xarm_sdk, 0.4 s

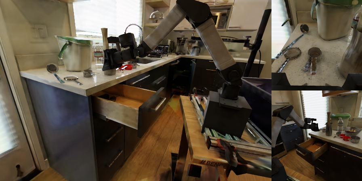R 600 93 65, 96 -1 -29, -1 -100 -1, 38. Camera 113 647 213, 44 -83 -35, -88 -48 4
arm.set_servo_cartesian([599.8, 92.6, 65.1, -178.9, -73.3, -1.9])
arm.set_gripper_position(441)

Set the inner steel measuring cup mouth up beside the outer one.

arm.set_servo_cartesian([611.4, 100.1, 47.5, -180.3, -73.9, -1.1])
arm.set_gripper_position(438)
